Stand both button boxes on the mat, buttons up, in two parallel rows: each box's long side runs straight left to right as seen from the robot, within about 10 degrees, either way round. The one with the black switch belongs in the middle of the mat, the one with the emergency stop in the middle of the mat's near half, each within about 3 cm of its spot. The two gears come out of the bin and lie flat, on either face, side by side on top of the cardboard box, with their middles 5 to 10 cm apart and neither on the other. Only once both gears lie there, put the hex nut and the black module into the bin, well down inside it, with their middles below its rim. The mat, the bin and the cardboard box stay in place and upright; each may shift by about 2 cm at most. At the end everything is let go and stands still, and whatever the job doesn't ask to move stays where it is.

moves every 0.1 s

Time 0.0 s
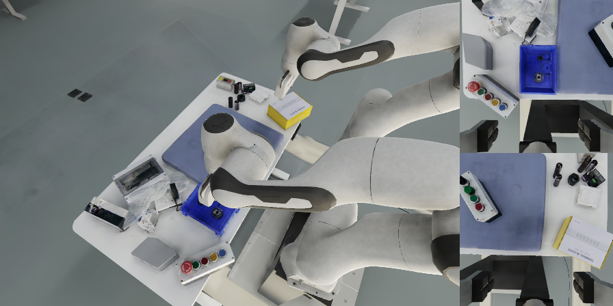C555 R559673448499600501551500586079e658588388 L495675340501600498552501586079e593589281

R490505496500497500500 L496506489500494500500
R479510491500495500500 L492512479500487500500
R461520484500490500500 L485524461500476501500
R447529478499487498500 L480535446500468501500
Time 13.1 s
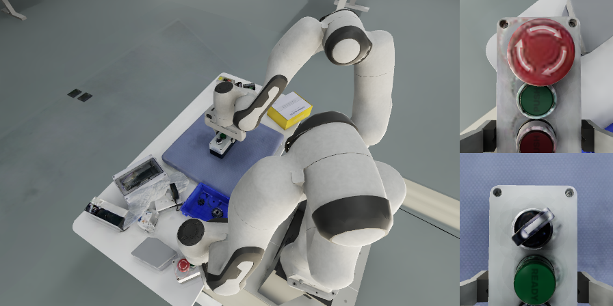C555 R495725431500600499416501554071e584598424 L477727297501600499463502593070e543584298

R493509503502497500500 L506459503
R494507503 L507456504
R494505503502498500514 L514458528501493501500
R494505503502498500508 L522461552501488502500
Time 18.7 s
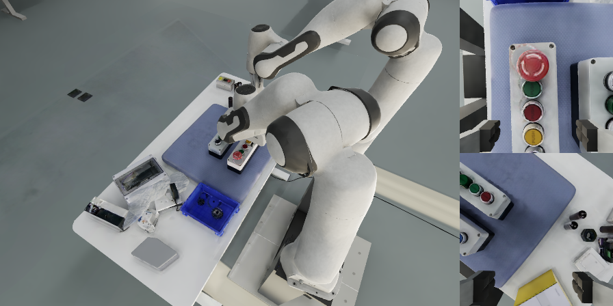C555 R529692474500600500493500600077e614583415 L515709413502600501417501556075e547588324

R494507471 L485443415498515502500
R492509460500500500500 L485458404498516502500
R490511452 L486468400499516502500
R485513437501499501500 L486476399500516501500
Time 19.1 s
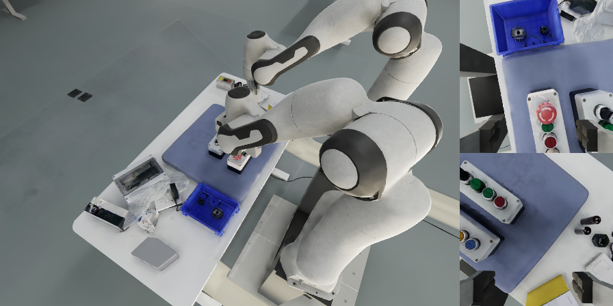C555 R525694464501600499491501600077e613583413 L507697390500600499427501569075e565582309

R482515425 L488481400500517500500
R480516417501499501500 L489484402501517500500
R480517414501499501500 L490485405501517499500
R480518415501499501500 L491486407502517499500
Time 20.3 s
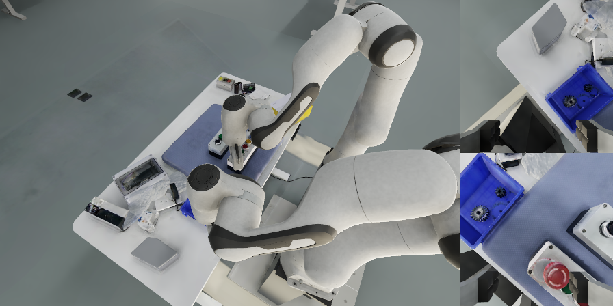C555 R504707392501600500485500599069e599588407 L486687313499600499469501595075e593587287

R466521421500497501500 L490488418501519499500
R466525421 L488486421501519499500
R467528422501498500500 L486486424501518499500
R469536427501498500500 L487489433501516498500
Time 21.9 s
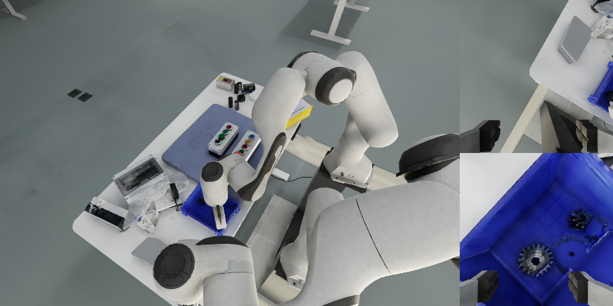C555 R488737347502600499481501598069e565614397 L477682269500600499502501600076e588586285

R499497500
R500498501
R500498501
R500498502
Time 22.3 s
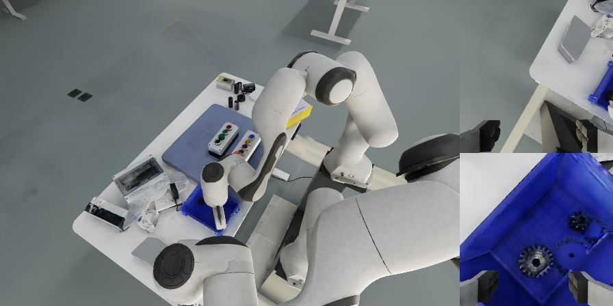C555 R487737347501600500480500598069e565614397 L477682269500600499502501600076e588586285

R501498502
R501498501
R501498501
R501498501
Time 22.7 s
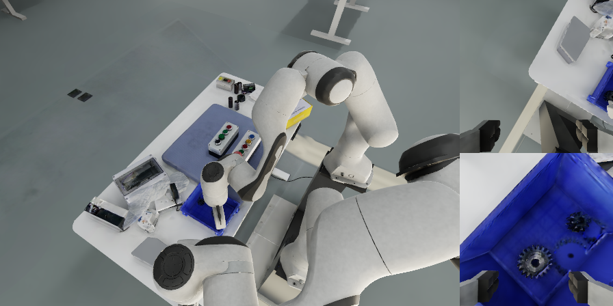C555 R487736347500600500480500598069e565614397 L477682269500600500502500600076e588586285

R502498501
R502499501
R502500501
R502500501
R503500501
R502505501
R501509500
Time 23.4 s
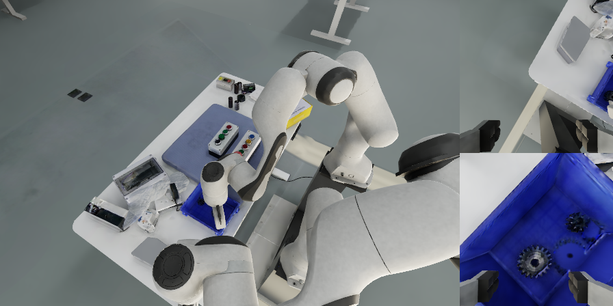C555 R487736347500600500480500598069e565614397 L477682269500600500502500600076e588586285

R499515500
R496521498
R496526497
R496530496
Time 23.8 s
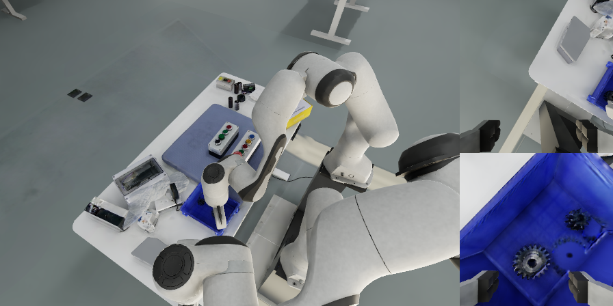C555 R488739348500600502480498598069e565614396 L477682269500600500502500600076e588586285

R495529496
R495527496
R494522496
R494518495
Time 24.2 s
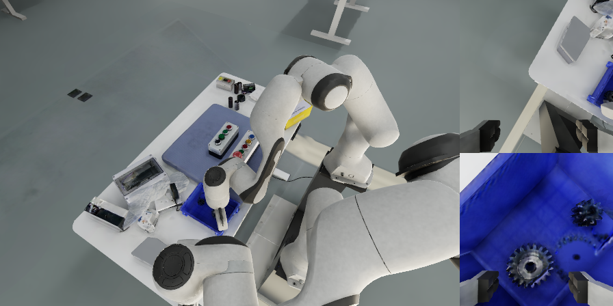C555 R489744348501600501480499598069e563617395 L477682269500600500502500600076e588586285

R494514495
R494513495
R494511496
R494511496
R494511496
R494511495
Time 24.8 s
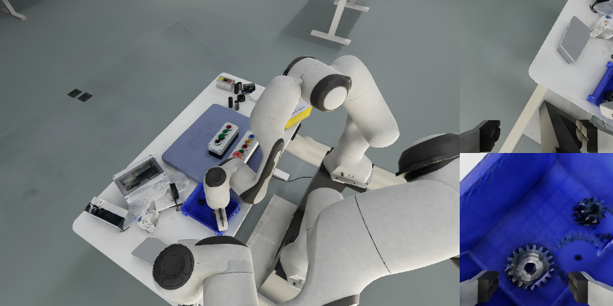C555 R489745348501600501480499598069e562618395 L477682269500600500502500600076e588586285

R494510495498501500495
R494509496499501500495
R494507496499500500492
R495504497499500500492
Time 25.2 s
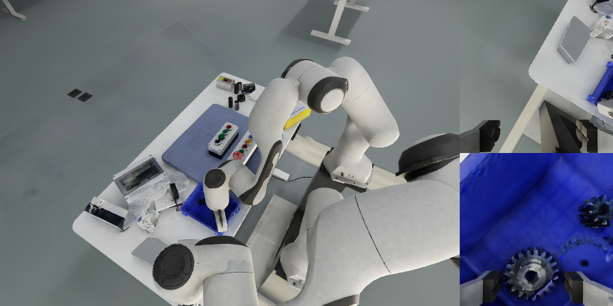C555 R488748348501600501481500598056e561620395 L477682269500600500502500600076e588586285

R497500498499500500492
R499498499500500500492
R501498499500500500492
R502498499500500500492
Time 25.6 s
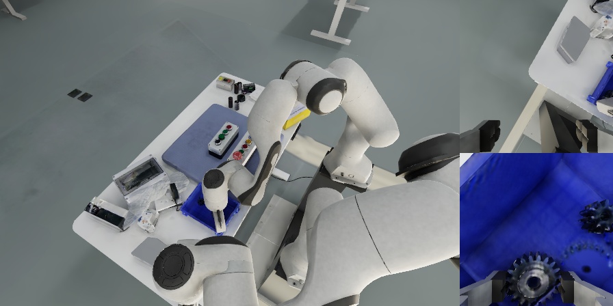C555 R487748347500600500481500598048e561620395 L477682269500600500502500600076e588586285

R502498499500500500492
R502498499500500500495
R503496500500500500495
R503493500500500500506
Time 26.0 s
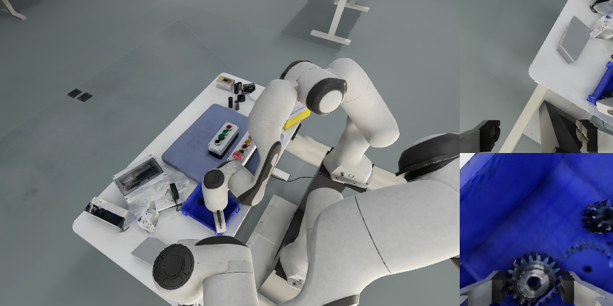C555 R487748347500600500481500598048e561620395 L477682269500600500502500600076e588586285

R504486501
R504480502
R504471503
R504463505
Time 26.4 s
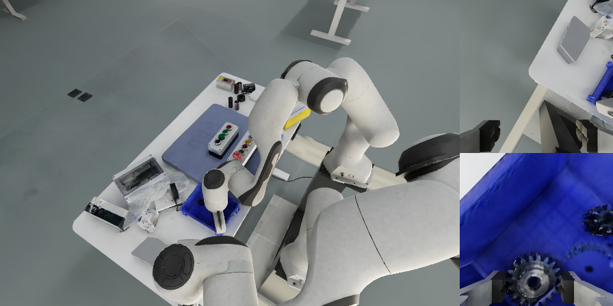C555 R486746346499600499480500598048e561619395 L477682269500600500502500600076e588586285

R505461507
R507461508
R510468509
R512475509
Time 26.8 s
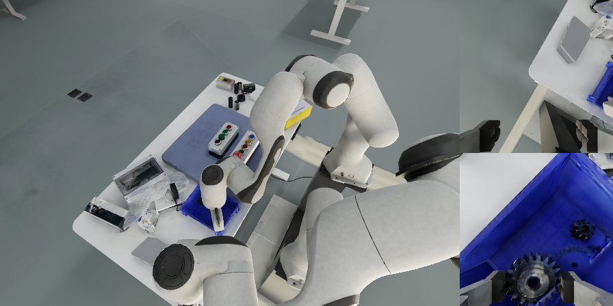C555 R485738345497600500480499598048e564616396 L477682269500600500502500600076e588586285

R514482508500501497500
R514487508500501497500
R513489507499501497500
R512490507499501497500
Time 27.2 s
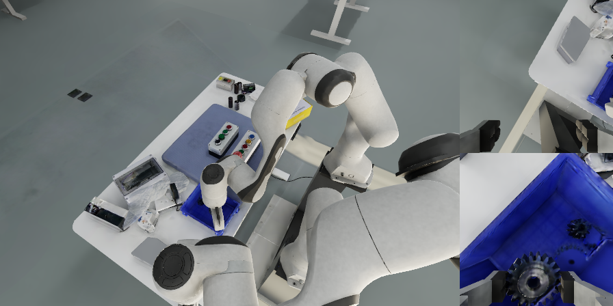C555 R485737346498600501480499598048e564615396 L477682269500600500502500600076e588586285

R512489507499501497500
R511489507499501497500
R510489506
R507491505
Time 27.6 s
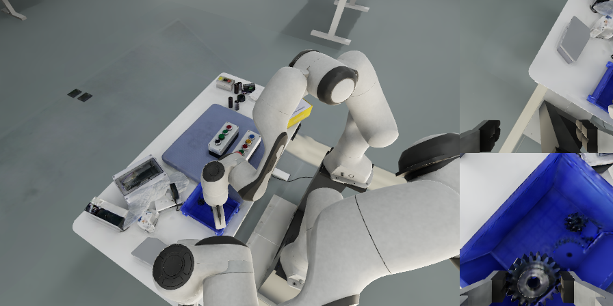C555 R487735347500600500482500598048e566613397 L477682269500600500502500600076e588586285

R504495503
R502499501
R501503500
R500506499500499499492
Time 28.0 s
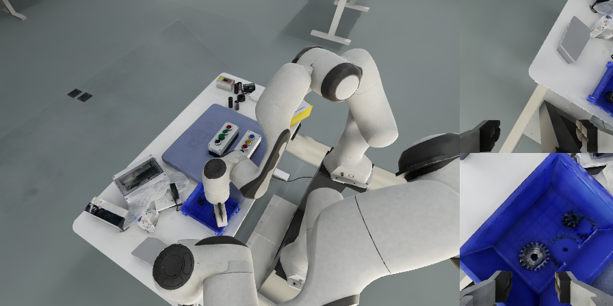C555 R488733348500600500481500598042e568610397 L477682269500600500502500600076e588586285

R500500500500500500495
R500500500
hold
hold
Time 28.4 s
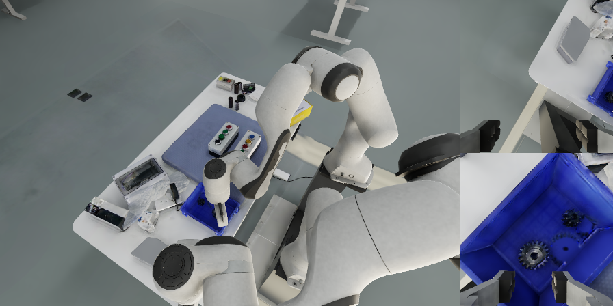C555 R489733348500600501480500598037e568610397 L477682269500600500502500600076e588586285

hold
R499499500500500500533
R499499500500500500533
R499499500500500500520
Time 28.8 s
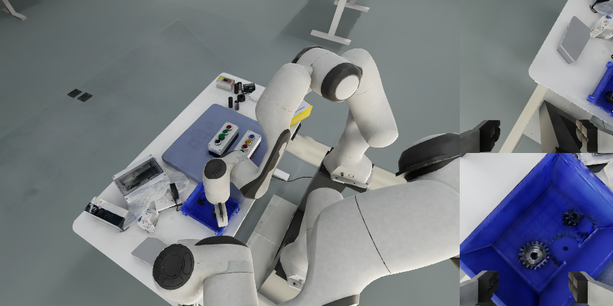C555 R489733348500600501480500598070e568610397 L477682269500600500502500600076e588586285

hold
hold
hold
hold
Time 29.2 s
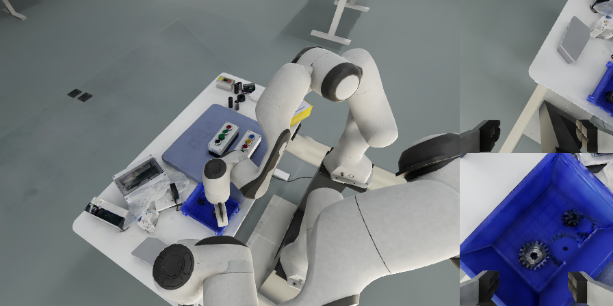C555 R489733348500600500480500598068e567611397 L477682269500600500502500600076e588586285

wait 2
R497506499
R495511498
R493521497
R491529496
R490529496
R489532496
R488531496
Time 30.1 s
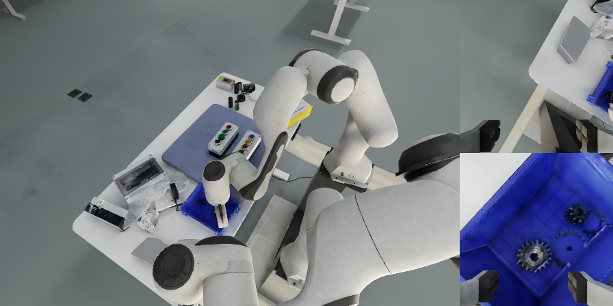C555 R489737348503600500481501598068e566613397 L477682269500600500502500600076e588586285

R488530496
R488525496
R489523496500499503500
R489521496501499503500
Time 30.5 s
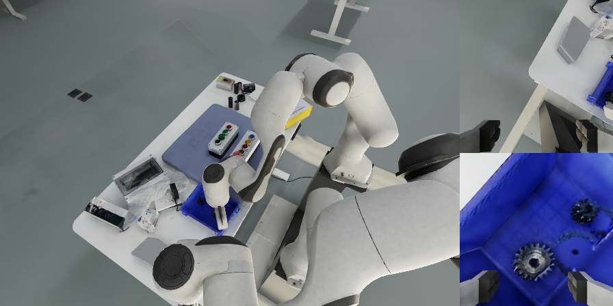C555 R489741348503600499481501598068e564616397 L477682269500600500502500600076e588586285

R489521497501499503500
R490522497501499503500
R491522497501499504500
R492521498501499504500
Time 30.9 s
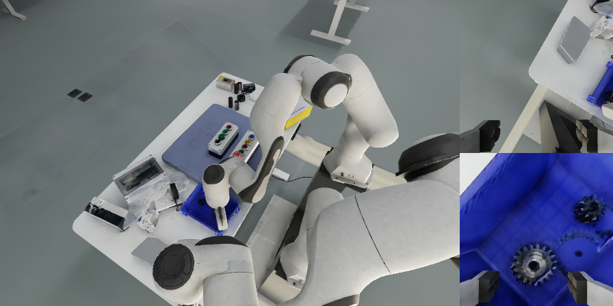C555 R489744348503600499482502598068e563617397 L477682269500600500502500600076e588586285

R493519498502499504500
R493516498502499503500
R492514498502499503500
R492513498502499503500
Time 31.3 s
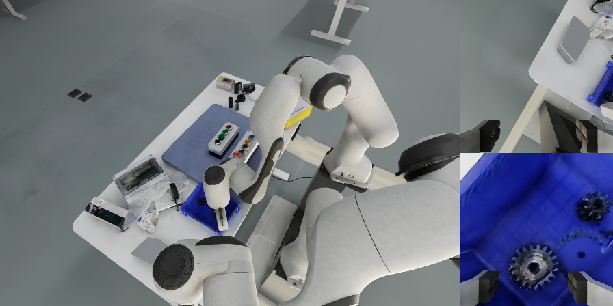C555 R490745348503600499482502598068e562617396 L477682269500600500502500600076e588586285

R492513498502499503500
R492513498502499503500
R492512497501499503500
R493509497
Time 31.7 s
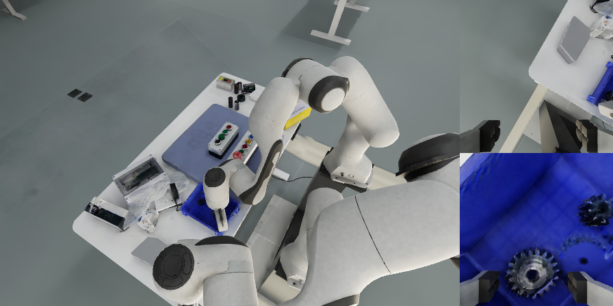C555 R488747348501600500479500598068e562619395 L477682269500600500502500600076e588586285

R495505498
R497501499
R499498500
R500497501
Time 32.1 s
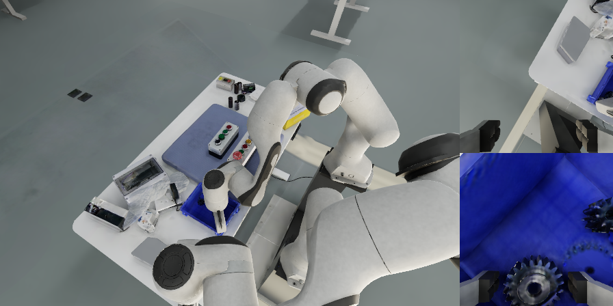C555 R487749347500600500480500598068e560621395 L477682269500600500502500600076e588586285

R502497501
R502497501
R502498501
R502498501
R502498501
R502498501
R502498501
R502498501500500500495
R502498501500500500495
R502498501500500500490
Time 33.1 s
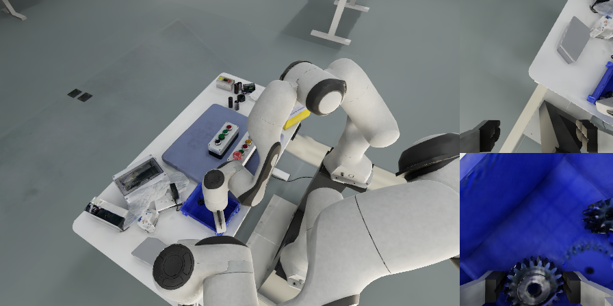C555 R487749347500600500480500598059e560621395 L477682269500600500502500600076e588586285

R502498501500500500490
R502498501500500500490
R503498501500500500490
R502498501500500500495
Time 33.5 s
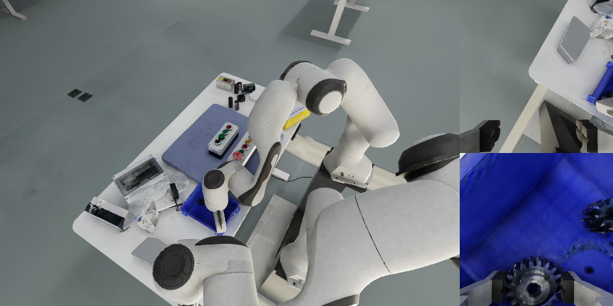C555 R487749347500600500480500598048e561621395 L477682269500600500502500600076e588586285

R502498501500500500495
R501498501500501500495
R500498501500501500505
hold
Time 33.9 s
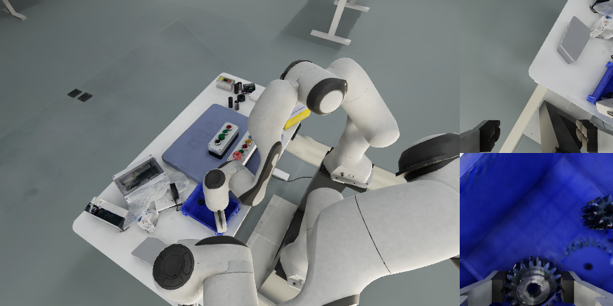C555 R488748347500600500481500598048e561620395 L477682269500600500502500600076e588586285

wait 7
R501498500
R502495500
R502488500
R503482500
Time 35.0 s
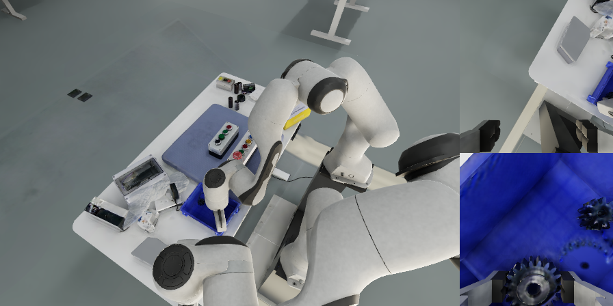C555 R488748348500600500481500598048e561620395 L477682269500600500502500600076e588586285

R503474500
R504469500
R505469499
R506470498
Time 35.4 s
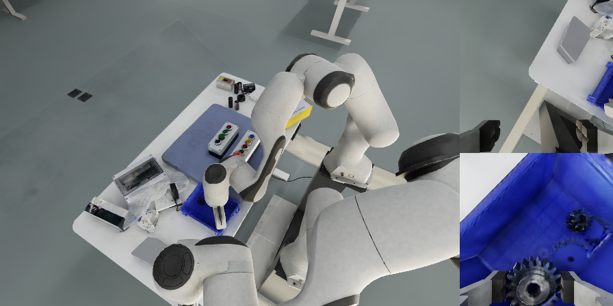C555 R487740348498600501481499598048e564615396 L477682269500600500502500600076e588586285

R506477498
R506484498499499497500
R505491498499499497500
R505495497499499497500
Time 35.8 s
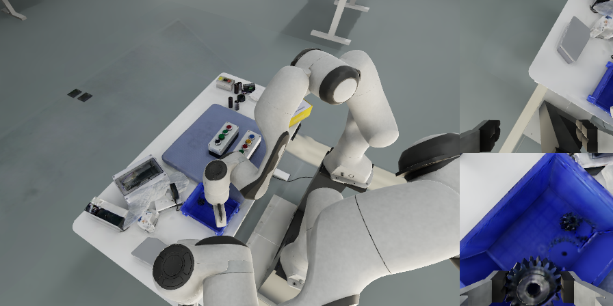C555 R487735348497600501481498598048e567612396 L477682269500600500502500600076e588586285

R504498497498499497500
R504498497498499497500
R503498496498499497500
R503497496498499497500
R502497497499499497500
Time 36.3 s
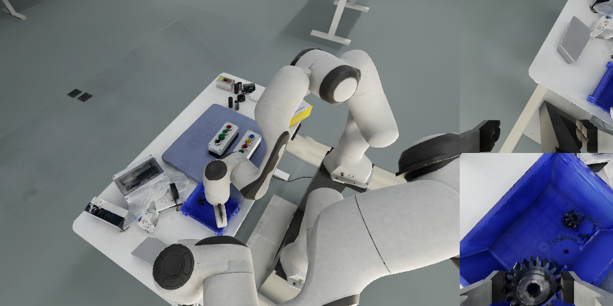C555 R488735348499600501482499598048e567611397 L477682269500600500502500600076e588586285

R501498498
hold
R498499500
R498500500
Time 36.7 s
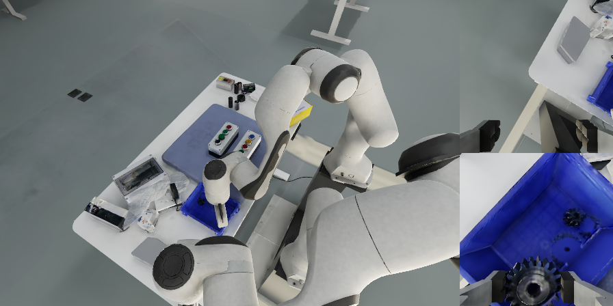C555 R489734348500600500481500598048e567611397 L477682269500600500502500600076e588586285

R498500500
R498500499
R498500499
R498500499
R498501499
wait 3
R500489500
R501477501
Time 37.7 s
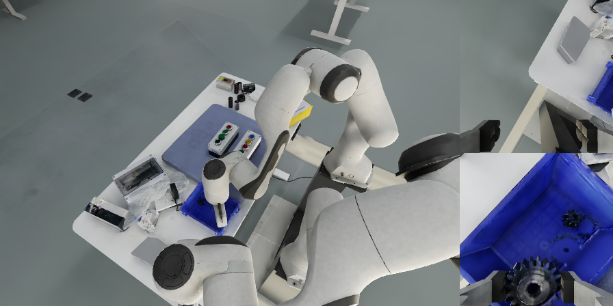C555 R488733348501600500481500598048e568610397 L477682269500600500502500600076e588586285

R506457509
R512441517
R525435537
R538437553
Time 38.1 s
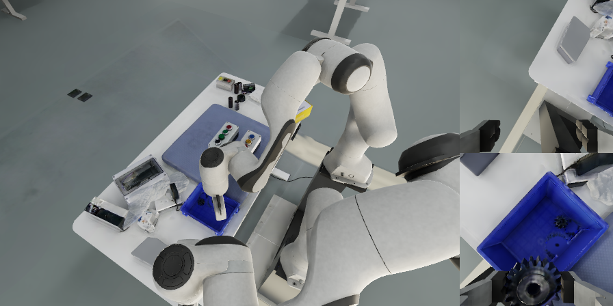C555 R489719351501600499481502598048e575603399 L477682269500600500502500600076e588586285

R552452569
R561466578
R565482582
R566492582502500503500
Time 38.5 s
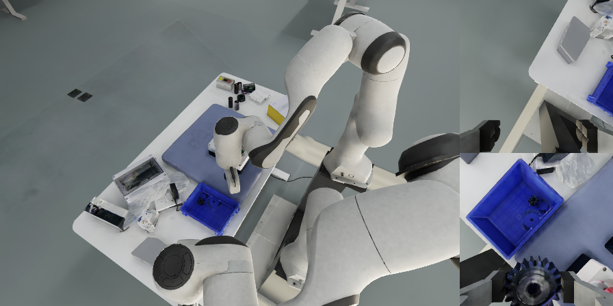C555 R502708371503600499480502598048e592591404 L477682269500600500502500600076e588586285

R564499581501500504500
R563503580502501504500
R561504580502501504500
R559503580502501504500
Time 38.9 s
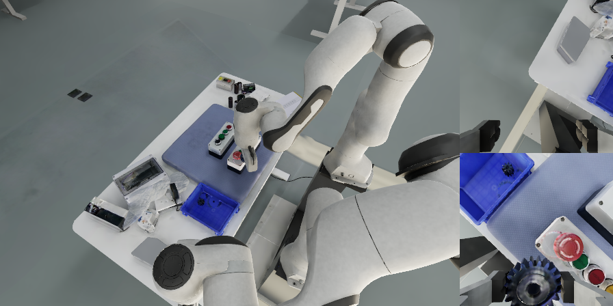C555 R519710393504600498479503598048e607585404 L477682269500600500502500600076e588586285

R558502580502501505500
R557502579503501505500
R557502578503501505500
R557502577503501504500
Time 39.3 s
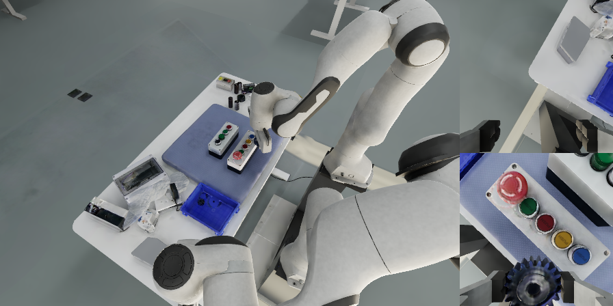C555 R534712416504600498479502598048e617582404 L477682269500600500502500600076e588586285

R557502576502501504500
R557502576502502504500
R554503577502502504500
R551503578502501504500
